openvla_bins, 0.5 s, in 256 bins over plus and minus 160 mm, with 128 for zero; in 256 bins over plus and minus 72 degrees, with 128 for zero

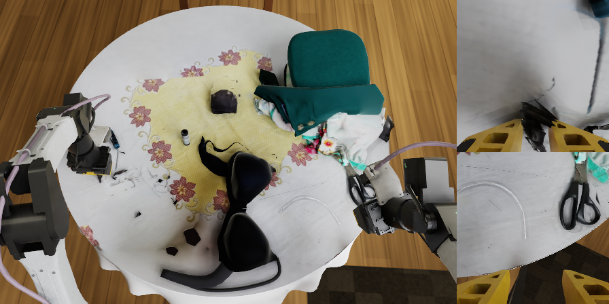R 302 121 781, -17 8 98, 92 -35 18, 38. L -339 50 967, 0 48 88, 100 4 -2, 18. Camera 904, 1 -45 -90

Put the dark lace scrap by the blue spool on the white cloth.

128 128 128 128 128 128 105 128 123 118 129 128 128 43
